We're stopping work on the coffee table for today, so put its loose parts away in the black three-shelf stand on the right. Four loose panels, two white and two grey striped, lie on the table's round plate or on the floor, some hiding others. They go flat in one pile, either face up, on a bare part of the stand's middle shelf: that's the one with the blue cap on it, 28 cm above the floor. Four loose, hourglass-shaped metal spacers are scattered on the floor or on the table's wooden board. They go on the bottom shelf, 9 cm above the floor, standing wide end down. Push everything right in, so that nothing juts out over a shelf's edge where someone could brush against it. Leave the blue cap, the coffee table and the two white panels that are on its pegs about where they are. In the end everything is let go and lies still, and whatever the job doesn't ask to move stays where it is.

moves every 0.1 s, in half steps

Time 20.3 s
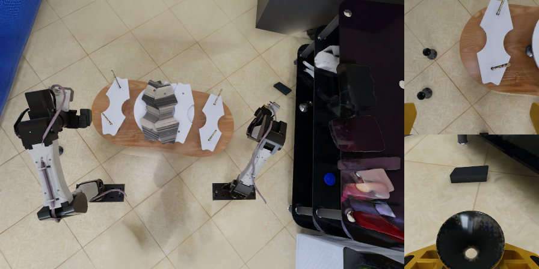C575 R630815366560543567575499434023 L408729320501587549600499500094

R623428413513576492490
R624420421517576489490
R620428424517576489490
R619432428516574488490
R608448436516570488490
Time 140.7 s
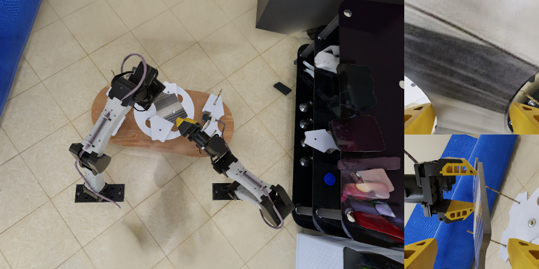C575 R503738322427500568532588534059 L480740347529590532559456568061

R486560502493500491500
R494536503497502494460
R500518502498502498460
R504516501497502496461
R504518501497502496479
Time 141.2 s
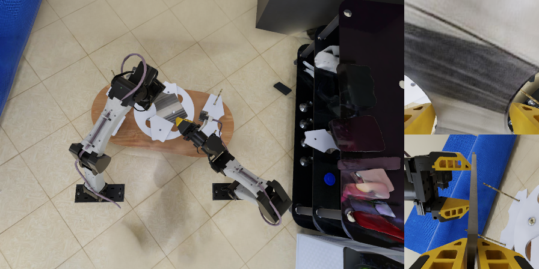C575 R501740323427501568531589533005 L480740347530590532559456568061

R504514501497502496495
R504516499503502493495
R504514499505502491495 L500500498500500500525
R504516501505502491496 L500500498500500500525
R504516499503502492496 L500500498500500500517
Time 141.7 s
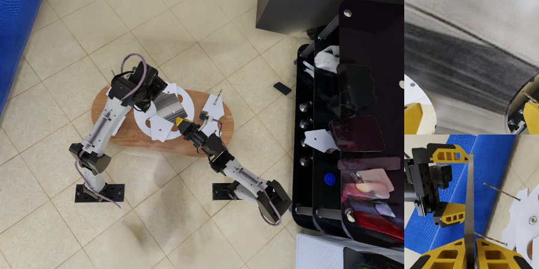C575 R501740323427501568531589532005 L480740347530590532559456568084

R504516499501502494496
R504514499501502494496
R504514499501502494496
R504514499501502494496
R504514499
R504514499 L493494497496502503500
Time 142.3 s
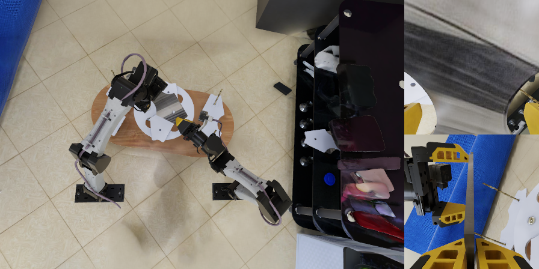C575 R501740323427501568532589533005 L480740346529590532559457568084

R504512499 L487486494494504503500
R504512499 L472458472498504498500
R504512499 L461446453501504496500
R519516489498508500496 L444450437503504495500
R533520479496516501496 L433452431507504495500
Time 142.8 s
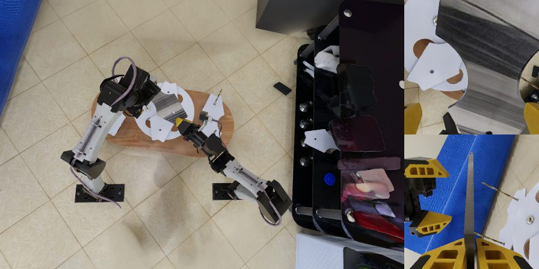C575 R501741323427501568532589533005 L474734338530591529560458569084

R558512479497530507496 L441472440504504497500
R579496486500542512496 L451492453
R604486503500556516496 L468508474498502502500
R619484513500564516496 L476510487499498504500
R635484525500572516496 L488506498
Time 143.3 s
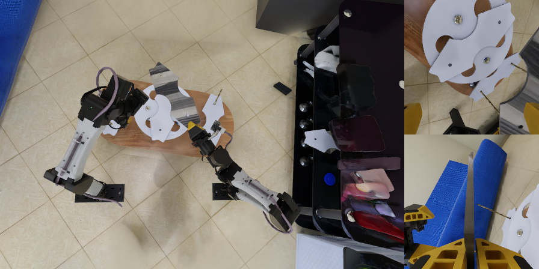C575 R516737319446495584533590527005 L464729327531590532559456568084

R644484532500574516496 L490504503
R646490531498574516496 L493504505
R648492531498574516496 L495504505
R649496527499574518496 L495504505
R649500525501572520496 L495504505
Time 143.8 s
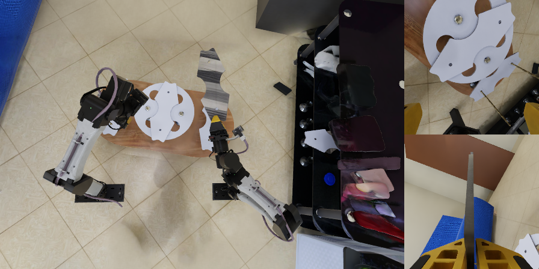C575 R541731325488488599532593515005 L464729327531590532559456568084

R645516525498570516496 L495504505
R639528526494568513496 L495504505
R636534521494566513496 L495504505
R638532514496566515496 L495504505
R639534508498564516496 L497504505
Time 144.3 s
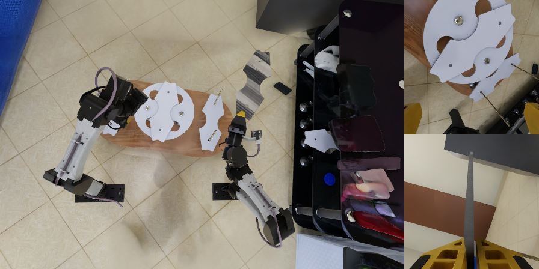C575 R568731330533488594527596503005 L464729328531590532558456568084

R638538502500564516496 L498504502
R637542494500562516496 L498504502
R636550488500562516496 L498504502
R637544484504562516496 L498504502
R637534480509562517496 L500504502
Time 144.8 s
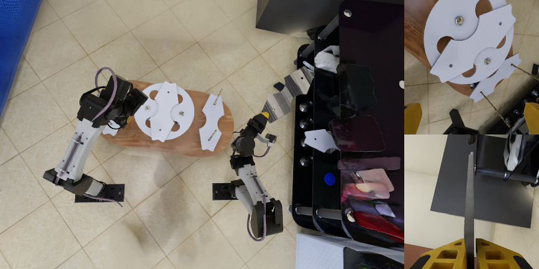C575 R595737331570491571517598496005 L464729328531590532558456568084

R636542474506562515496 L500504502
R635542470508560515496 L501502504
R633540466510560515496
R630540463514560512496
R626544461516562512496
